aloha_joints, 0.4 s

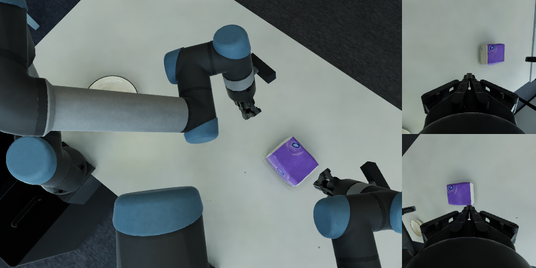R joints -225 -89 120 -109 -72 -31, 426 -383 154, 8 34 -94, -26 -90 -35, 1. L joints -223 -74 109 -136 -108 -29, 465 -102 155, -8 -35 -93, -26 -90 36, 1. Camera 159 -178 1059, 19 15 -97, 62 -78 0
[-3.889, -1.299, 1.901, -2.366, -1.886, -0.500, 0.01, -3.933, -1.558, 2.094, -1.909, -1.263, -0.545, 0.01]

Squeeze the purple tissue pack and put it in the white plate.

[-3.950, -1.079, 1.781, -2.533, -1.919, -0.664, 0.00, -3.951, -1.384, 2.057, -1.979, -1.222, -0.667, 0.00]
